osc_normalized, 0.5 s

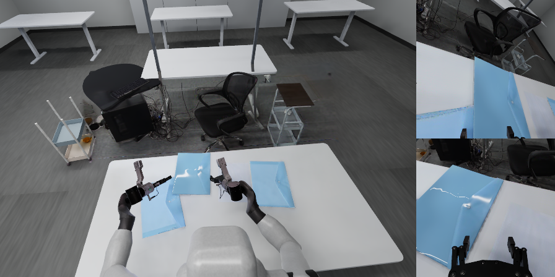R 618 -61 117, 78 24 -57, 29 -96 -1, 66. L 626 255 113, 70 -45 -56, -8 -82 56, 70. Camera -85 33 1161, 70 -4 -71, -8 -100 -2

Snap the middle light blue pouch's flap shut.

[0.000, 0.000, 0.000, 0.000, 0.000, 0.000, -0.90, -0.051, 0.028, 0.047, 0.000, 0.000, 0.000, -0.99]
